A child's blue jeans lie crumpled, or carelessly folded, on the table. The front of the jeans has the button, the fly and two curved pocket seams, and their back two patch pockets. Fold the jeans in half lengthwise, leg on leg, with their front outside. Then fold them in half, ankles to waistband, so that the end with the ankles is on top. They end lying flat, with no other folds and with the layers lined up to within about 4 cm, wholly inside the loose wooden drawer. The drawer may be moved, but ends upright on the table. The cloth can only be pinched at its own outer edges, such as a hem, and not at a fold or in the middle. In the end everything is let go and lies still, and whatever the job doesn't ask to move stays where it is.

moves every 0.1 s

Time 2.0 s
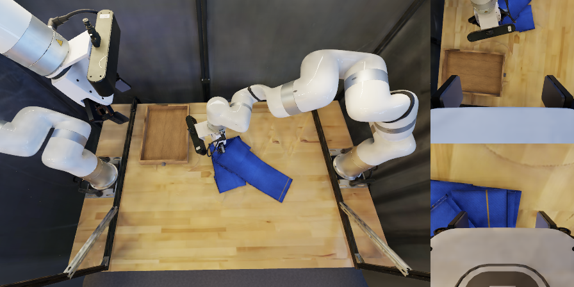C565 R500714353500600500532500405089e592600331 L444607329538592507489496599089e326595323

hold
hold
hold
hold
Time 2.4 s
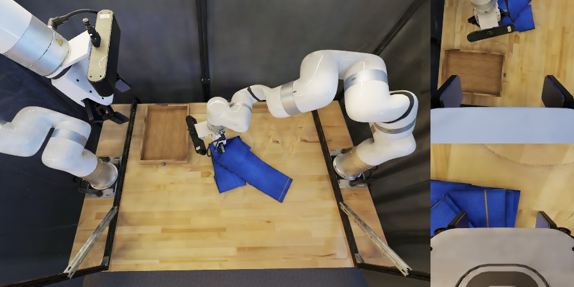C565 R500714353500600500532500405089e592600331 L444607329538592507489496599089e326595323

R500501500500500500460
R500503500500500500460
R500503500500500500460
R500504500500500500477
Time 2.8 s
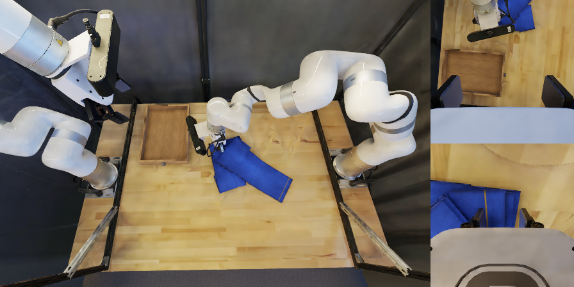C565 R500715353500600500532500405045e592600331 L444607329538592507489496599089e326595323

R500504500500500500489
R501504500
R500504500
R500504500
